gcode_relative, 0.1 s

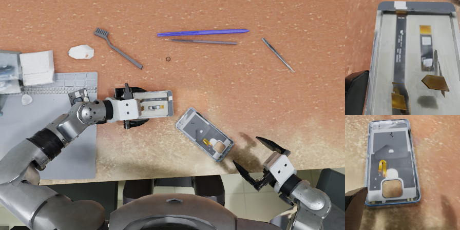R 142 -189 90, 59 61 -53, 71 -70 -1, 81. L 263 83 44, 23 -72 -66, -97 -8 -24, 74. Camera 139 -4 703, 15 1 -99, 2 -100 -1

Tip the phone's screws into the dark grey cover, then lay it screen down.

T2 G91 G1 X2.5 Y5.5 Z-2.6 A-1.5 B3.3 C2.1 S59.8
